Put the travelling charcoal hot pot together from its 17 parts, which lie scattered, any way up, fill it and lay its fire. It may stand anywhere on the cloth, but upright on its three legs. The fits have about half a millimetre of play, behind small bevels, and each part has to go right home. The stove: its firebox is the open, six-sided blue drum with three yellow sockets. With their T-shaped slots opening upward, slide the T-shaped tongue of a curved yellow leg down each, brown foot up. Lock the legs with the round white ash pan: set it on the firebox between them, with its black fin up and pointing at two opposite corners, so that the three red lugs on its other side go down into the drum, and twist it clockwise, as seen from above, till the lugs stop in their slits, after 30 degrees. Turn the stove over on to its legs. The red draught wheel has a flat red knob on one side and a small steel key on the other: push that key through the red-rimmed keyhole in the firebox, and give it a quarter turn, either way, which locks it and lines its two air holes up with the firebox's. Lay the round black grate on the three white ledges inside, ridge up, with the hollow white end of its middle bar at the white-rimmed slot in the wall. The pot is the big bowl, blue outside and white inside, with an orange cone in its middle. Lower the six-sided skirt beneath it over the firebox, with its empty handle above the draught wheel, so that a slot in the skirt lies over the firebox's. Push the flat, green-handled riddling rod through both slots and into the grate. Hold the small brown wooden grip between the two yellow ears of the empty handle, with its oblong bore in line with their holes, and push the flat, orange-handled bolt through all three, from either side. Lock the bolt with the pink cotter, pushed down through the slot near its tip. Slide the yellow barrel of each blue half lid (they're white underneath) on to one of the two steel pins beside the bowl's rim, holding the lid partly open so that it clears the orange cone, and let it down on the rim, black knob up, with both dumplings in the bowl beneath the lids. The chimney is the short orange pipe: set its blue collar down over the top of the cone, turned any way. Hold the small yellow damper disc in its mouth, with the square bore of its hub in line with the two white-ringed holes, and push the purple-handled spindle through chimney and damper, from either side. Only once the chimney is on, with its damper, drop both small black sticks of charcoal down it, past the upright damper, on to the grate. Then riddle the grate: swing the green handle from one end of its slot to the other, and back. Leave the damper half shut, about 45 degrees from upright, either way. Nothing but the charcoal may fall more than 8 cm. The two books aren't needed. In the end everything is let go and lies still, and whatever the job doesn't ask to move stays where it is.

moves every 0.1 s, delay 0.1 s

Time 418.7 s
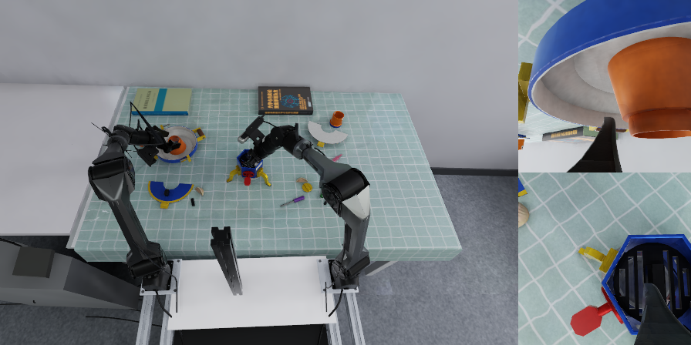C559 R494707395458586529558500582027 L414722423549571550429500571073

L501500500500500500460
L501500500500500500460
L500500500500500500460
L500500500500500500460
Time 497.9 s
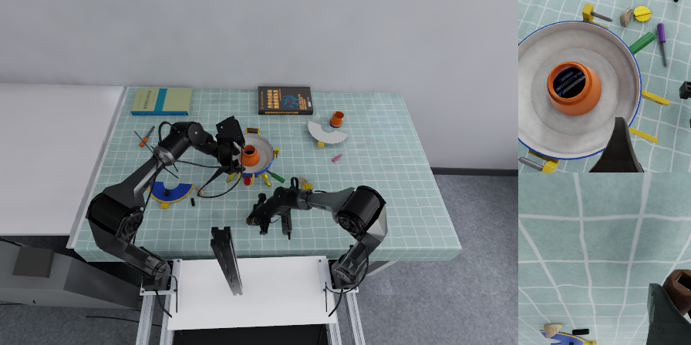C559 R494732339449586499504501400020 L487683372553583517528502404058

R496511499
R497512499
R498512498
R498511498
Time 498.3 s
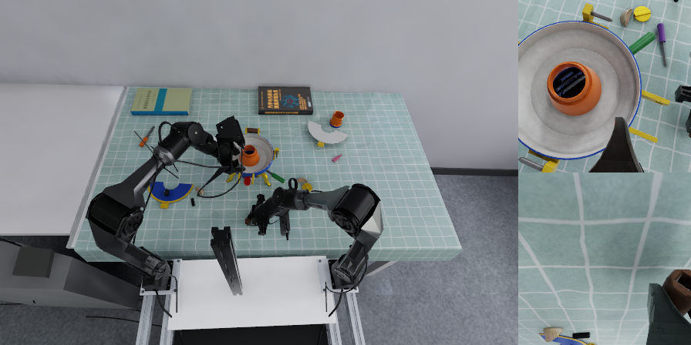C559 R493734340448586499504501400020 L487683372553583517528502404058

R499508497
R499506498
R500505498
R500505497
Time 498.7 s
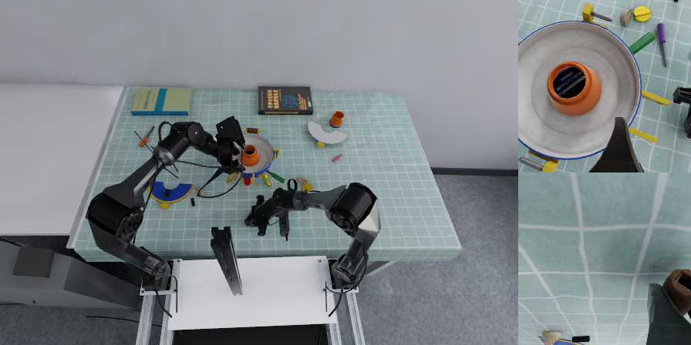C559 R493736340448585499504501400020 L487683372553583517528502404058

R500504498
R500504498
R500504498
R499504498
R500504498
R500504498
R500504498
R499504498
R499504498
R499503498
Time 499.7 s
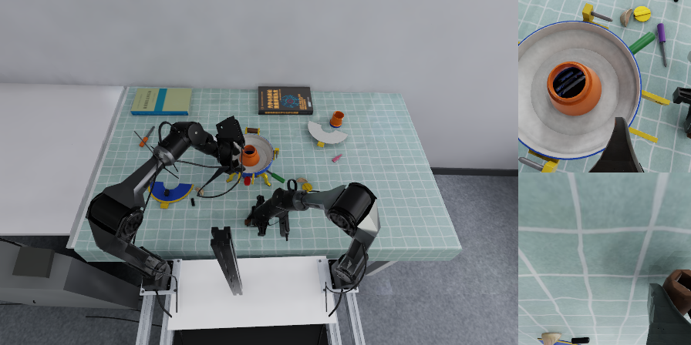C559 R493736340448586499504501400020 L487683372553583517528502404058

R499502498
R499502499
hold
hold
hold
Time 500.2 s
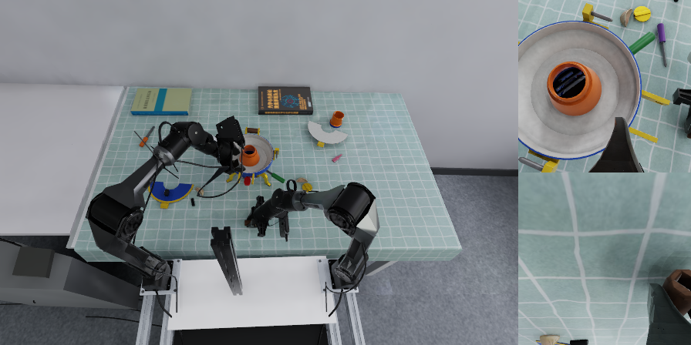C559 R493737339449586498504501400020 L487683372553583517528502404058

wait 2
R500501500
R500502500
R500503500
R501504500500500499490
R501505499
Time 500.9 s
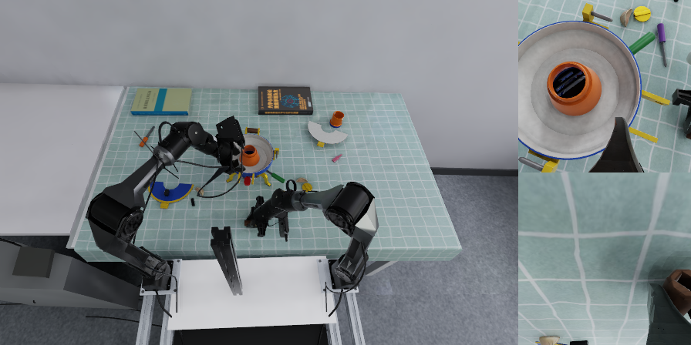C559 R492737339448586498504501400020 L487683372553583517528502404058

R501504499
R501503499
R501502499
hold
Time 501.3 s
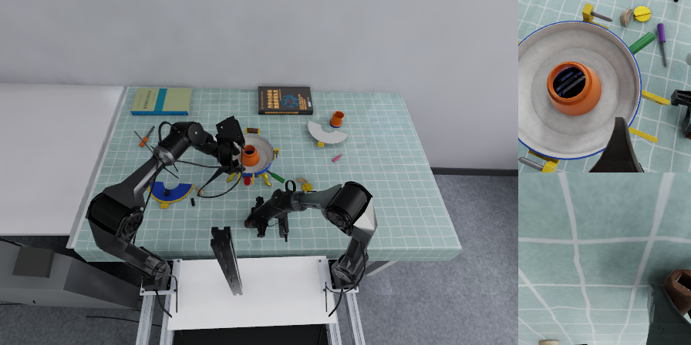C559 R492738339449586499504501400020 L487683372553583517528502404058

hold
hold
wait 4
R500500500500500499514
R500500500500500499512
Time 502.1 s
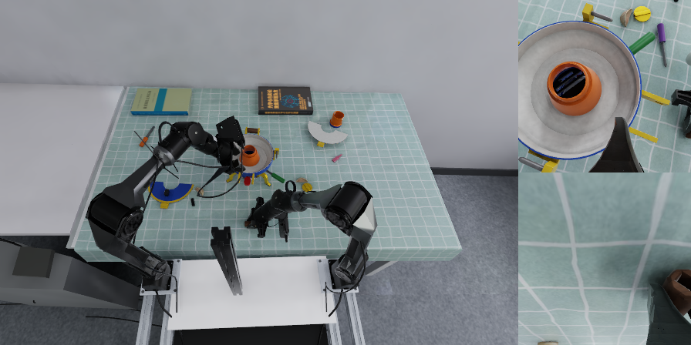C559 R493739339449586498504501400020 L487683372553583517528502404058

R500500500500500500509
hold
hold
hold
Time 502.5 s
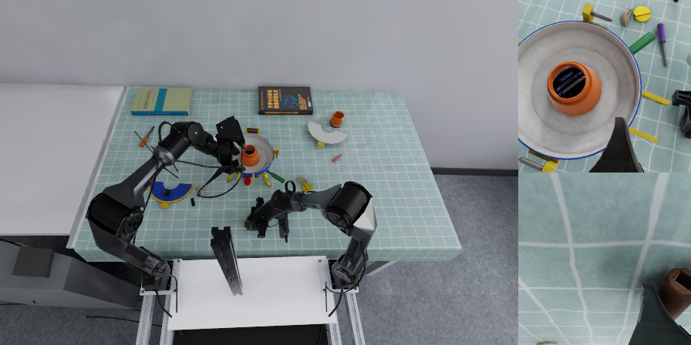C559 R493739339450586498504500400030 L487683372553583517528502404058

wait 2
R501497501
R502494501
R505488501
R507481502
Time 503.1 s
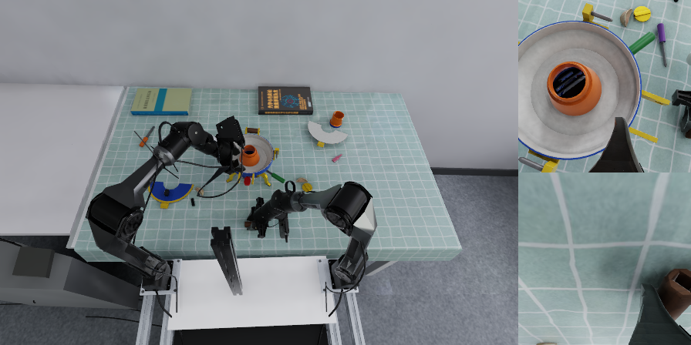C559 R493738339450586498504501400030 L487683372553583517528502404058

R508477502
R509476499
R507480499
R506484499499500500500
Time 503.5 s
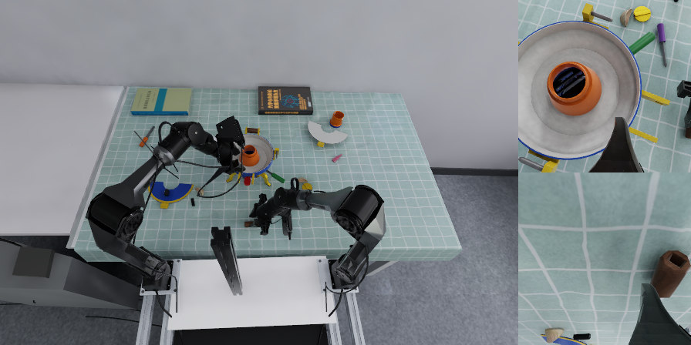C559 R495733340450586500504502400030 L487683372553583517528502404058

R503489500
R501492500
R499494500
R499494500
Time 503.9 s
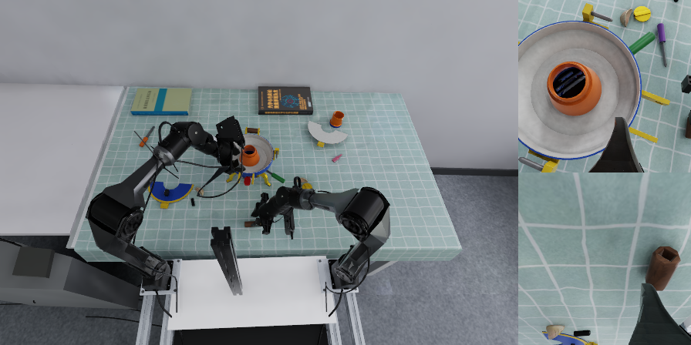C559 R497731340450587499503501400030 L487683372553583517528502404058

R499494501
R499494501
R499494500
R499494500
R499494500
R499494500
R499494500
R499494500
R499495501
R499496501
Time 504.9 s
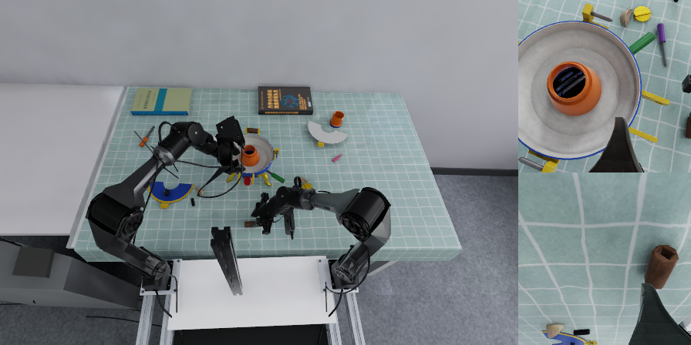C559 R497730339450587499504501400030 L487683372553583517528502404058

R499496501
R499496501
R499496501
R499496501
R499497501
R499498501
hold
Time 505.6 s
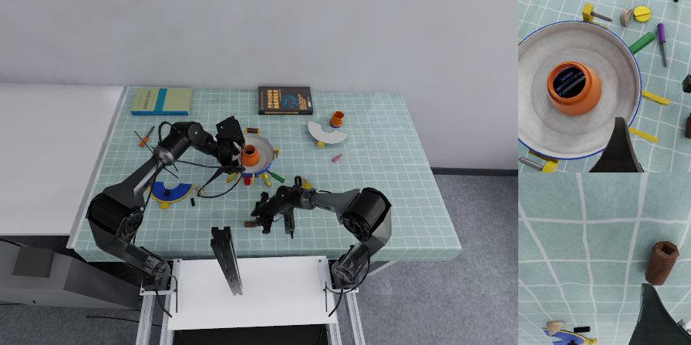C559 R497729340450586499504501400030 L487683372553583517528502404058

hold
hold
L497501506500499500476
L493503512500497500476
L487506523500494500487
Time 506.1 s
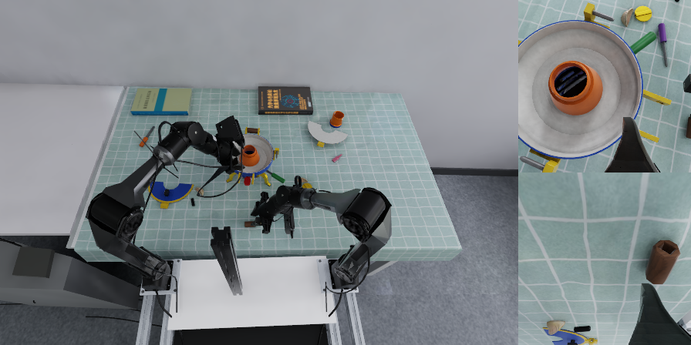C559 R496729340449586499504501400030 L486683372553583518529502404042

L482508531500492500500
L484507530500493500500
L482508531500492500500
L479509532500492500500
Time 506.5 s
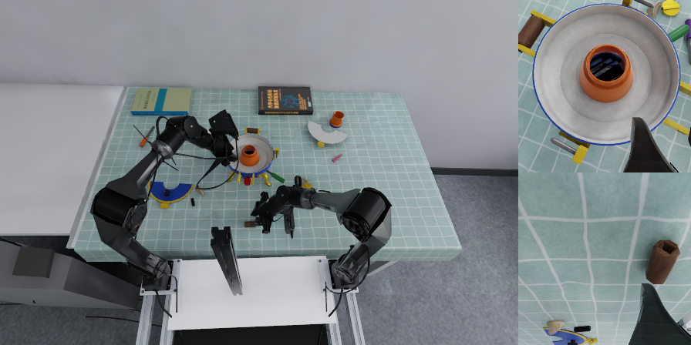C559 R496729340449586499504501400030 L480686382550584521537501407034

L477510534501491500500
L483506525501493500500
L482506523501493500500
L479507526501493500500
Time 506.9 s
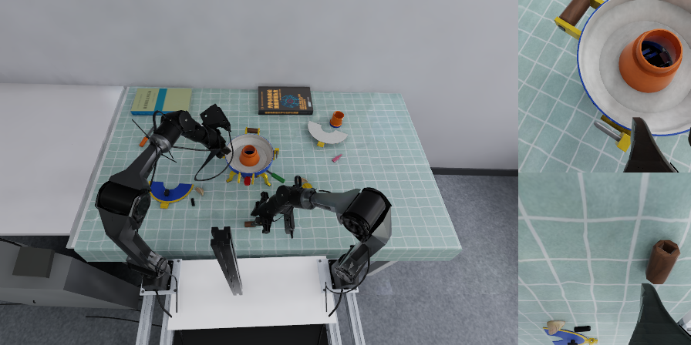C559 R496729340449586499504501400030 L473690391548584526546501411034

L474510530500492501500
L480507523500494500500
L479507521500494500500
L475508523501493500500
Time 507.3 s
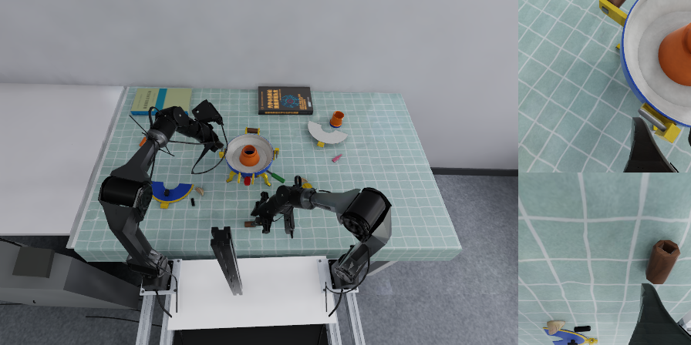C559 R496729340449586499504501400030 L465693399545585529553501415034

L471510526501492500500
L479507520501494500500
L478508519501494501500
L474508520501493501500
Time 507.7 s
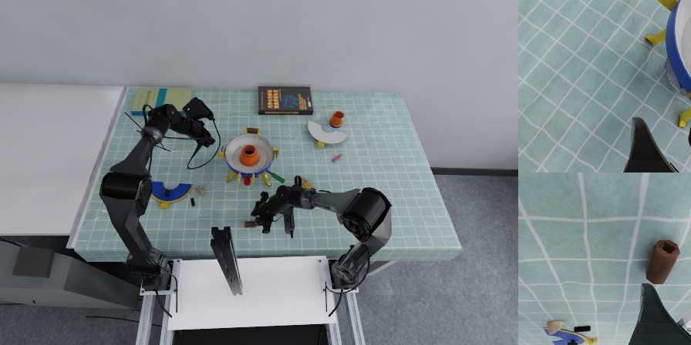C559 R496729340449586499504501400030 L457696406542585532560501420034

L468510523500492501500
L475508518500494500500
L474509516500494500500
L471510517501493501500
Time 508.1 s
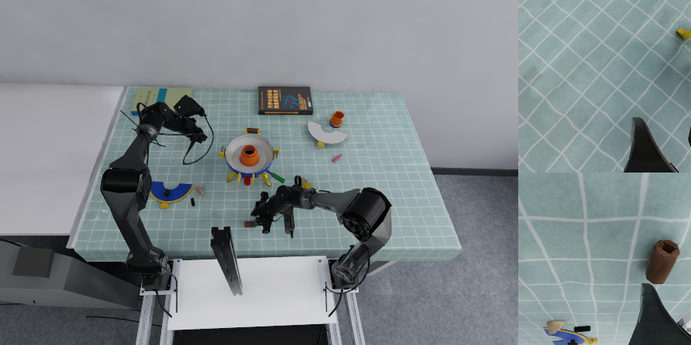C559 R496729340449586499504501400030 L448699412538586535567500426034

L466511520501492501500
L475507515501494500500
L473508513501494500500
L470509514501494501500
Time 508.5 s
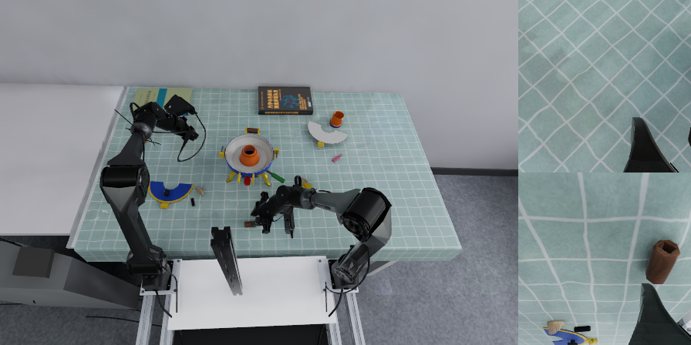C559 R496729340449586499504501400030 L438703417535586537573500431034

L465511516500492501500
L473508512500494500500
L472509511500494500500
L468510511501494501500
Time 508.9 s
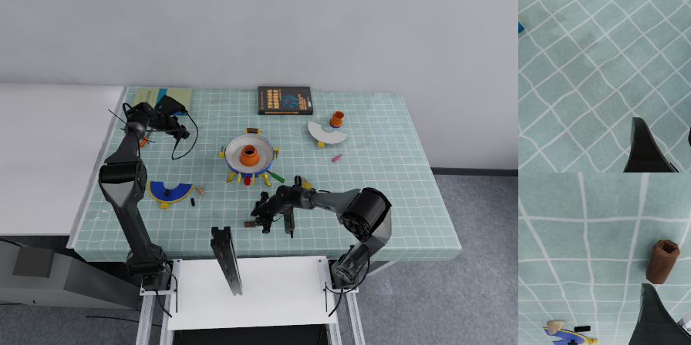C559 R496729340449586499504501400030 L428707421532586539578500437034

L463512512501492501500
L473508509501494501500
L472508508501494500500
L468509508501494500500
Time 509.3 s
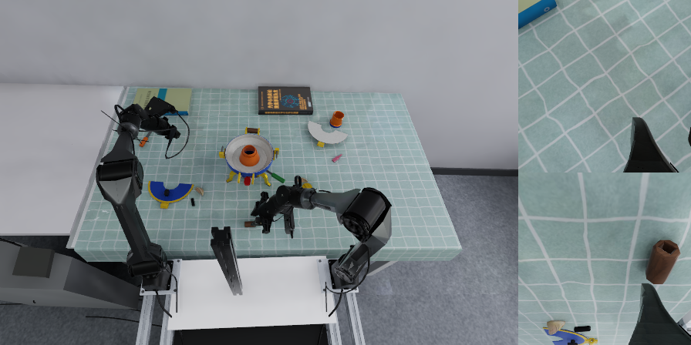C559 R496729340449586499504501400030 L418711424528587541583500444034

L462512509500493501500
L471508507500494501500
L471508505500494501500
L467510504501494501500
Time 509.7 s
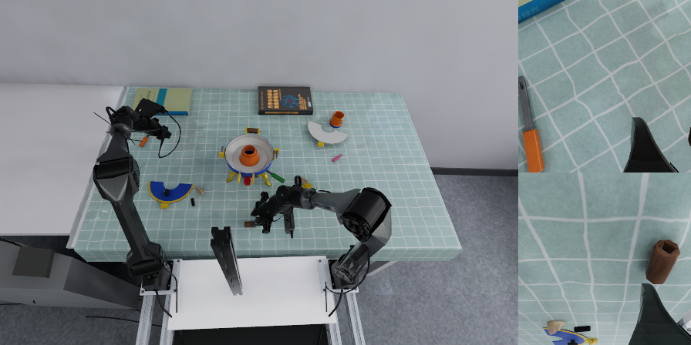C559 R496729340449586499504501400030 L407715426525587543587500450034

L461513504500493501500
L469510503500494501500
L470509502500494501500
L467510501501494501500
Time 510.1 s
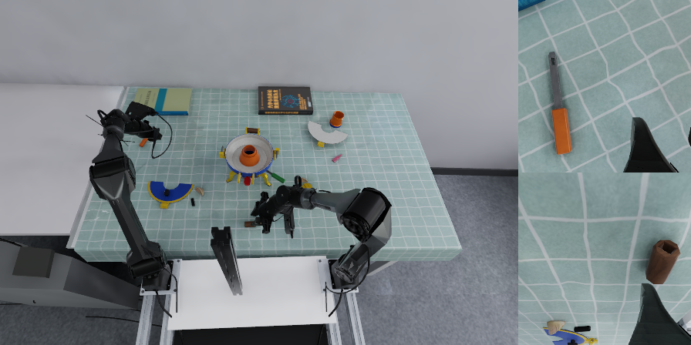C559 R496729340449586499504501400030 L396719427521587544590500457034

L463511501501493501500
L470509500501494501500
L473507500501495501500
L477506500501496500500
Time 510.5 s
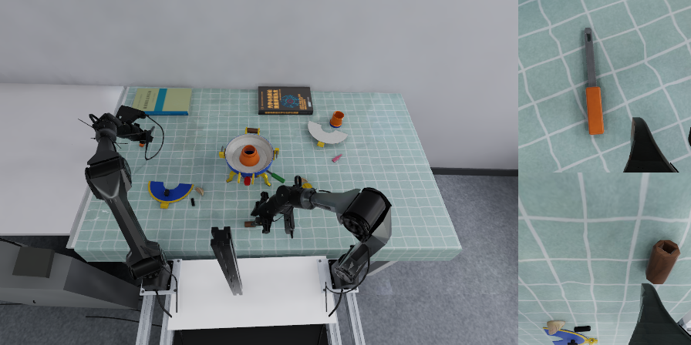C559 R496729340449586499504501400030 L386723427517588545593500464034

L479506500500496500500
L482505500500497500500
L485504499500497500500
L488503499
